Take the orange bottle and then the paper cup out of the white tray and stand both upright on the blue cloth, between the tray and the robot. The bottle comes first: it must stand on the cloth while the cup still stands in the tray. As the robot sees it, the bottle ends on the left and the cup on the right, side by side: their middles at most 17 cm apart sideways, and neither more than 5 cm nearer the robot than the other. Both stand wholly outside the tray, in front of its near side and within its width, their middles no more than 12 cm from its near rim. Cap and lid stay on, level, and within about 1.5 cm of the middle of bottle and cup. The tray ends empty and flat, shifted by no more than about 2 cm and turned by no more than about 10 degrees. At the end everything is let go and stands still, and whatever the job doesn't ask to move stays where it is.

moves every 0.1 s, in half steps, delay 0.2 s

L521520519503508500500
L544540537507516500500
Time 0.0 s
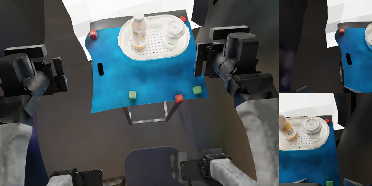C572 R560651327492569572600503508074 L435652315492570571600501509074

L586552564514528499500
L612566577517536500500
L628570588519536499500
L631570595520536498500
L629572597520532498500
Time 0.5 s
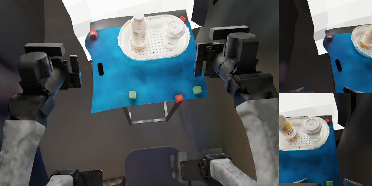C572 R560651327492569572600503508074 L451656325506561579600501491074

L630570594522530496500
L630554598525526494500
L631538605527524493500
L618540598523520494500
L607536593520516493500
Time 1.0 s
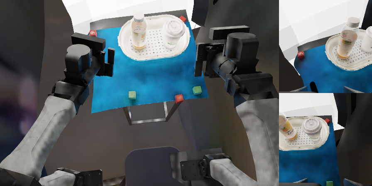C572 R560651327492569572600503508074 L477666343525549583596501470074

L586530578518512494500
L572532566514510495500
L551534547508506497500
L539536533
L523534518
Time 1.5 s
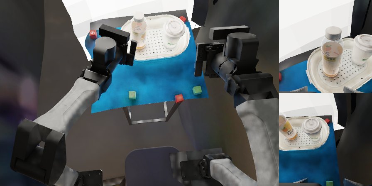C572 R560651327492569572600503508074 L493670357534539586593501463074

L517532510
L511524505
L510518503497502502500
L508522501
L509526499494502502500
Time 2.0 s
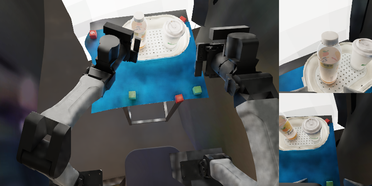C572 R560651327492569572600503508074 L495669360535536586593501462074

L508528497494502502500
L508530497494502502500
L506530498494502502500
L506530498494502502500
L506530498494502502500
L506530498495500504500
L506530498495500504500
L506528498495502504500
L506530498494502502500
L506530498494502502500
L506530498494500502500
L525546524497502502500
L544562550500504500500
L556570573502504499500
L555572576504504499500
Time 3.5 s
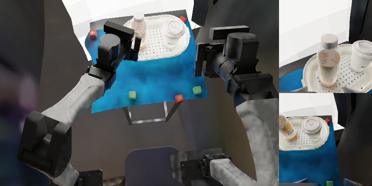C572 R560651327492569572600503508074 L498670363536535587592501462074

L545556569
L536540563506502498500
L527528547506502498500
L522528534
L515534517500500500493
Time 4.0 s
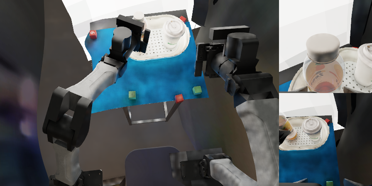C572 R560651327492569572600503508074 L506678377537531588592502460074

L510536507497500502493
L504522502497500502487
L501506502498500501487
L500510500496500501487
L500516497494500502487
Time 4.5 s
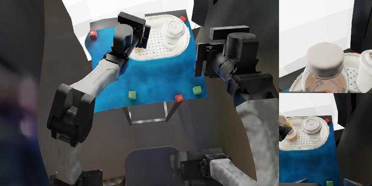C572 R560651327492569572600503508074 L506678379537528588592502461061

L498492487489500505487
L498468477483502507493
L496426474485502506493
L495384469489502505493
L496360474500500500490
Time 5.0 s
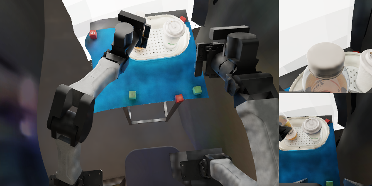C572 R560651327492569572600503508074 L506677379537534586592502460060

L498348480509500496490
L500386483509500496490
L502432486506502498490
L501478494502500499490
L501500502502500499490
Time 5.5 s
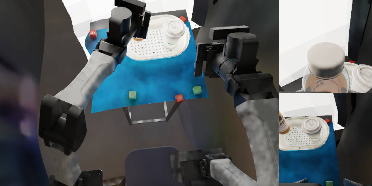C572 R560651327492569572600503508074 L506656378537530588592502461060

hold
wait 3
R487516529517496503500 L502494469504502499490
R475532558534494503500 L503490436504506499490
R459574584544490506500 L500488387502510499490
R444604597546488506500 L501464358506512498490
